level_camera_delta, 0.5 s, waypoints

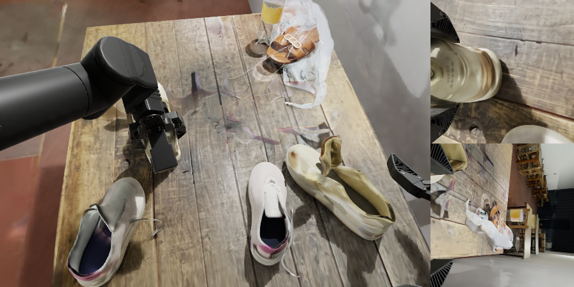R 389 513 272, -36 31 88, 93 1 38, 108. L -140 654 350, -6 98 16, -94 0 -33, 85. Camera 714, 0 89 46, 100 0 0

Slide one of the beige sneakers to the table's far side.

L458500524500509500484
